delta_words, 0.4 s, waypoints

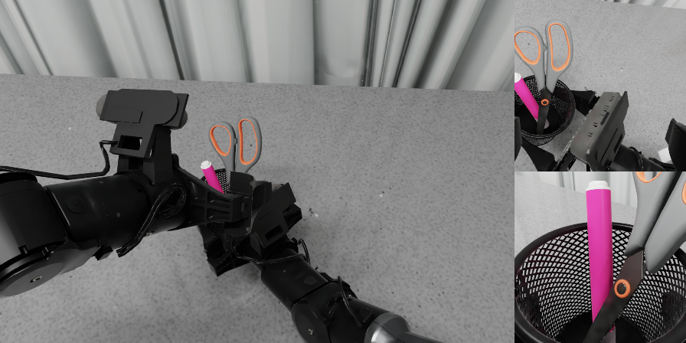R -42 565 323, -58 31 75, 79 2 61, 85. L -43 390 255, 50 65 57, 86 -33 -38, 99. Camera 669, 0 82 57, 100 0 0

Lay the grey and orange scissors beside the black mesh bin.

R right 11 down 9 near 75 tipaway 1 tipright 1 close 25 L down 27 near 1 tipnear 2 ccw 2 tipleft 3 open 1
